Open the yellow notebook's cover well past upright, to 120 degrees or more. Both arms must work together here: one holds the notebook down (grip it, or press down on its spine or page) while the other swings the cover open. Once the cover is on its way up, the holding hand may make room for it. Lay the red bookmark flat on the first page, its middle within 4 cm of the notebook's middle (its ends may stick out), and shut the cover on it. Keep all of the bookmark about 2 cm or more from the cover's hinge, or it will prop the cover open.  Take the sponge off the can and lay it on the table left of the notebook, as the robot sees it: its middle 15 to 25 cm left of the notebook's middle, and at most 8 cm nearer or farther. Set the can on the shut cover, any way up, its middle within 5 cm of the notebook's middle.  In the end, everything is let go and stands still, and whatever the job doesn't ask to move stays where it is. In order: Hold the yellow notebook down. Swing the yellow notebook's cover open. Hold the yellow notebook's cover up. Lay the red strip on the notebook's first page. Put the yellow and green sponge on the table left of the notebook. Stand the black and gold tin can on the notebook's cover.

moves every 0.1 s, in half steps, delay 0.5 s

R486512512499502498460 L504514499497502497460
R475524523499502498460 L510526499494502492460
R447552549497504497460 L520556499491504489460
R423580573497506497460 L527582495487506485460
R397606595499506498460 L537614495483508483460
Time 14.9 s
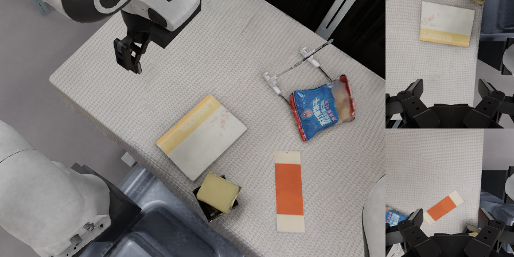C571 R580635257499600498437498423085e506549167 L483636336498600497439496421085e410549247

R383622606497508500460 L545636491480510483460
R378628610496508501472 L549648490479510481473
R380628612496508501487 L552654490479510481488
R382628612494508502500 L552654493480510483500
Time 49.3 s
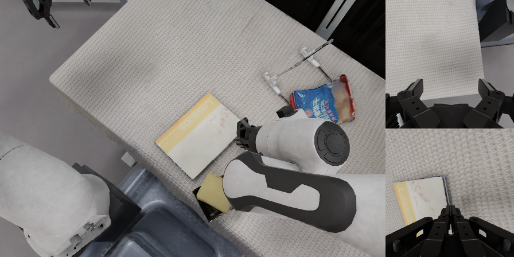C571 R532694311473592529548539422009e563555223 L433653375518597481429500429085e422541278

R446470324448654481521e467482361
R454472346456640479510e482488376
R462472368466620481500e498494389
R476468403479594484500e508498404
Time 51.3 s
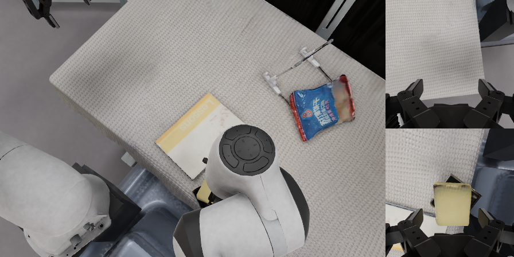C571 R518678278500600501452500412085e545542191 L434653374518597482429500429085e422541277

R503504503
R501504504
R500504503
R494514502500504500500
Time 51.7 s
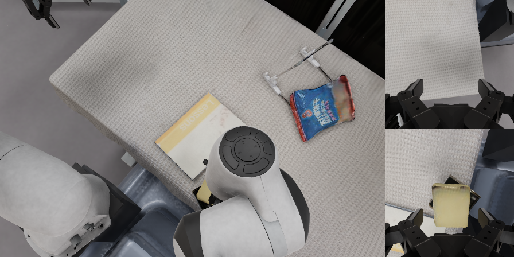C571 R518679277500600500453500412085e545542191 L434653374518597482429500429085e422541277

R488526502500506500500
R488538502500506500500
R487550503500506500500
R486552502500506500500
R484552503501506502500e464498569
R483544504500506503500
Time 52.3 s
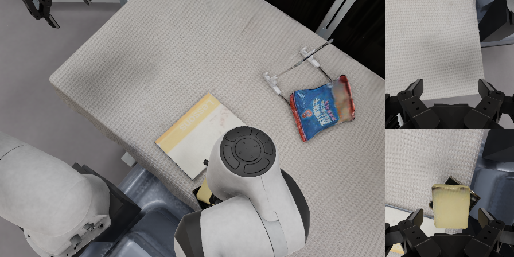C571 R518679277500600500453500412085e545542192 L434653374519597482429500429085e422541277

R483534504500506503500
R484522506500508503500
R484512509501508504500
R484506509501506504460
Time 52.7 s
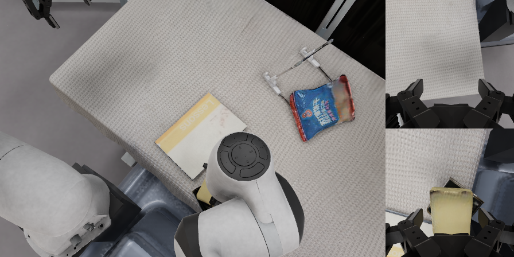C571 R519685277501600500453500412085e541542197 L434653374519597482429500429085e422541277

R484502509503506503460
R484498509503506503460
R484498509503506503460
R485492507501506504460
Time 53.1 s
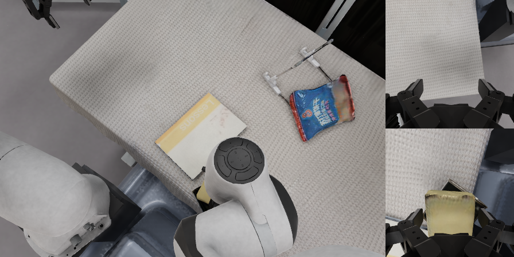C571 R519690276502600499453500412085e538542203 L434653374519597482429500429085e422541277

R485486507501506504460
R485470507501506504460
R485452504501506504490
R486440502500506503490
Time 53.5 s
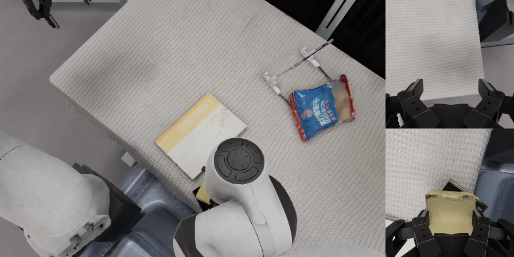C571 R518690277502600499453500412058e538542204 L434653374519597482429500429085e422541277

R486430499
R490442498e559508430
R496456498e549508446
R499472496
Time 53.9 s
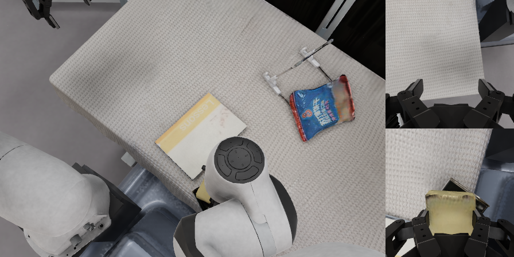C571 R518690277502600500452500412058e538542203 L434653374519597482429500429085e422541277

R498482494
R496488493
R495490494
R493490495
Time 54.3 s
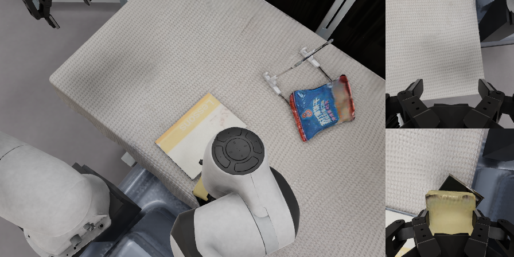C571 R517684278501600499452500412058e542542198 L434653374519597482429500429085e422541277

R493490495
R495492497
R497496497
hold
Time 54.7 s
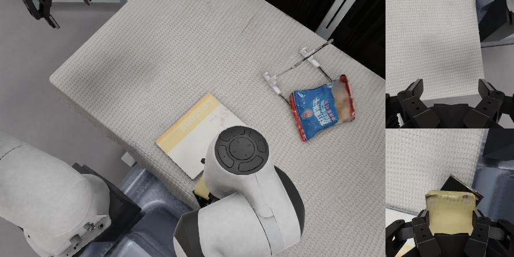C571 R517682278501600499451500413058e545542195 L434653374519597482429500429085e422541277

R500504497
R502504499
hold
hold
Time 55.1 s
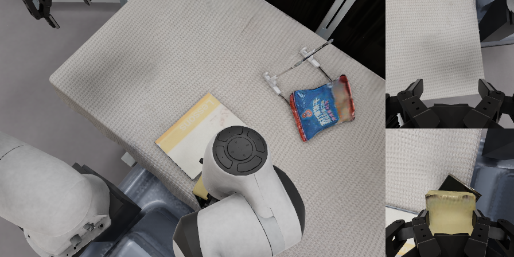C571 R517680278501600500450500413058e546543194 L434653374519597482429500429085e422541277

hold
hold
hold
hold
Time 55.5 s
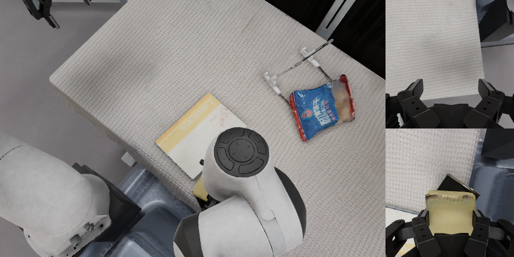C571 R516680277500600500450500413058e547543194 L434653374519597482429500429085e422541277

R492498522
R484496540500496500490
R462494582
R446494616500496500490
R430504650499494498490
R425514675498492494490
R423528688498492491490
R424538695500490487490
R424544692498490486490
R419546686497490490490e289600631
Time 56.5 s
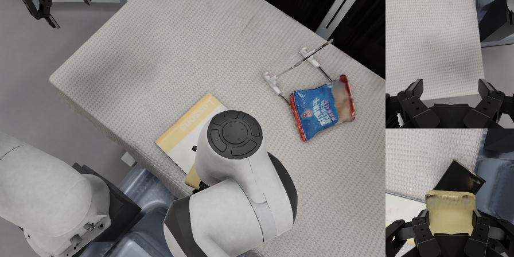C571 R511677286497600501451499413058e543543199 L434653374519597482429500429085e422541277

R413554680495492494490e316618626
R415560679495490497490
R422576662497490497490
R426592646496492501490
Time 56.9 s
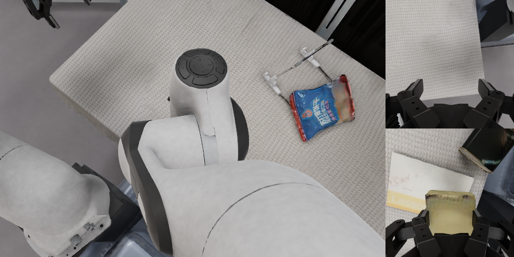C571 R499677310496600502453500412058e521545217 L434653374519597482429500429085e422541277

R442606611494492502490
R454610585494494505490
R465598558494494505490
R471582537494496508490e470582549
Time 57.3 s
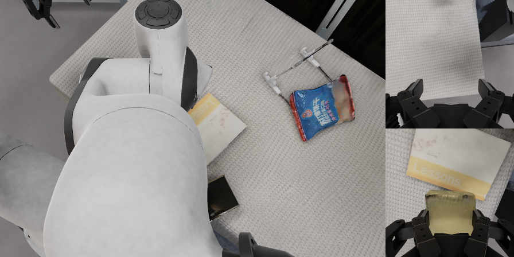C571 R488681335501600502456502410058e497557232 L434653374519597482429500429085e422541277

R476562521495498509490e476562531
R479548512495498509490
R484536506496498508490
R484530503495498509490
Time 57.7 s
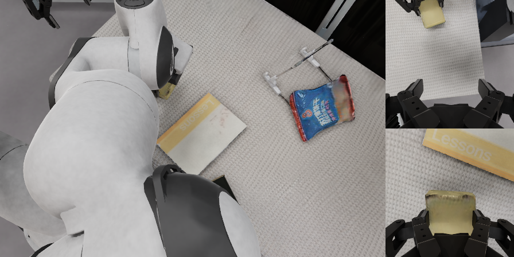C571 R481692351504600502459504409058e488572245 L434653374519597482429500429085e422541277

R484526500495498509527
R487524500496498508527
R489522499496498508527
R489522499496498508520
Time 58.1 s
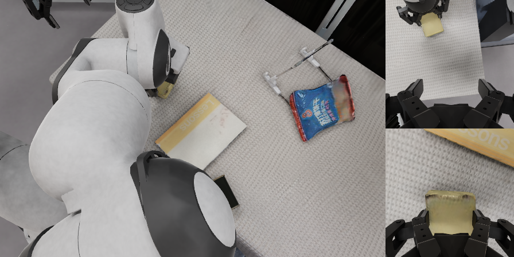C571 R479699354504600502459503409058e485580249 L434653374519597482429500429085e422541277

R489522499496498508508e487522506
R490522501495500507500e487522506
R494516502
R494510502
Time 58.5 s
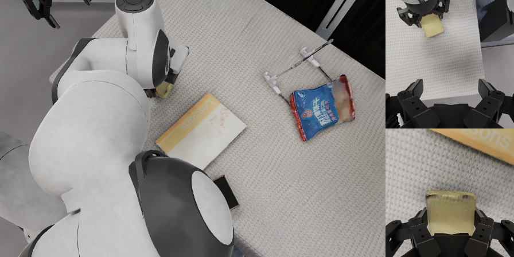C571 R479700355504600502459503409071e484580250 L434653374519597482429500429085e422541277

R494504500
R496498498
R497494497
R500494497
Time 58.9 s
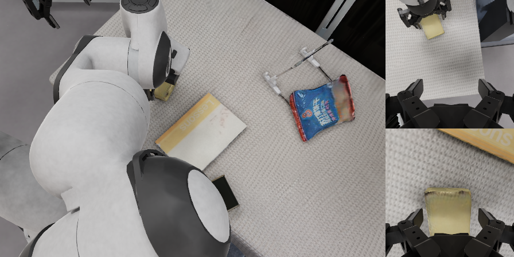C571 R478702354500600500460500408085e484582250 L434653374519597482429500429085e422541277

R503496497
R503498497
R502498496
R502498496
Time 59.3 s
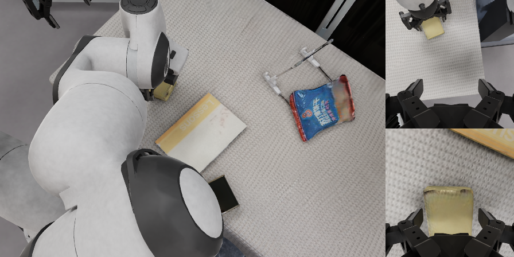C571 R477703355500600499460500408085e483584251 L434653374519597482429500429085e422541277

R500498497
R500498497
R500498497
R500478497
R500460497
R506420485501496502500
R512386474503494500500
R533384428504482499500
R554398381503472497500
R571432339505460496500e555360376
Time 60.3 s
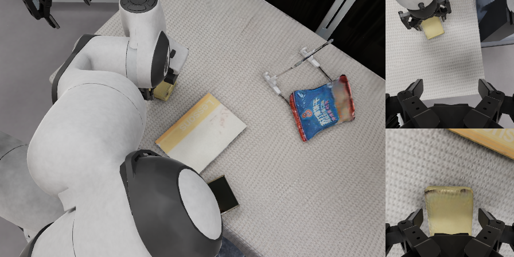C571 R478702355500600499460499408085e483583250 L434653374519597482429500429085e422541277

R580462315507454496500e574362370
R582482306509448498500
R581492304509446498500
R575490309511442501500
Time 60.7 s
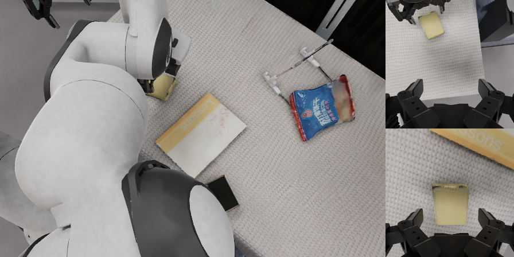C571 R479689353499600501463501407085e485575245 L434653374519597482429500429085e422541277

R562482338511448504500
R533484362509456511500
R522484361509456516500
R524482357510452518500
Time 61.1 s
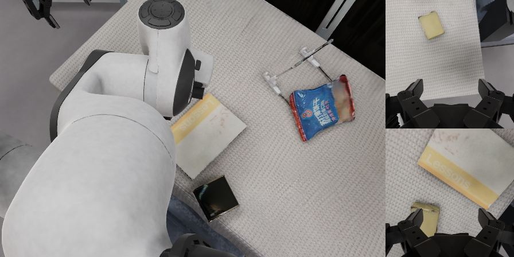C571 R492682331500600504483504402085e493557229 L434653374519597482429500429085e422541277

R534478348514448520500e778512368
R546474344517448520500e758536325
R539492360518452521500
R528514385520458520500
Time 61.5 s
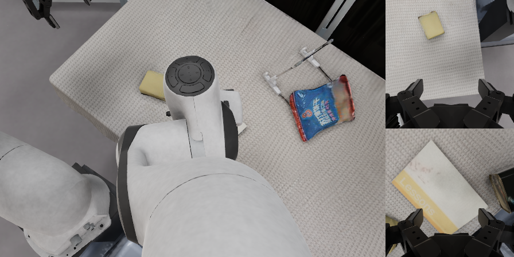C571 R506682308505600506507506400085e516545216 L434653374519597482429500429085e422541277

R512538427517466514500
R505558459515474508500
R504558486511482501500
R513556503508488494500
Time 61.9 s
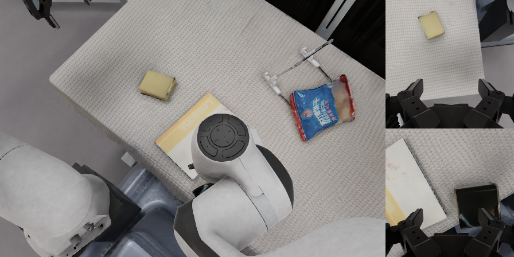C571 R515684285501600507531506405085e547544205 L434653374519597482429500429085e422541277

R513540512507490489500
R511526517507492489500
R508510522506492492500
R505500525506496495500e482498523
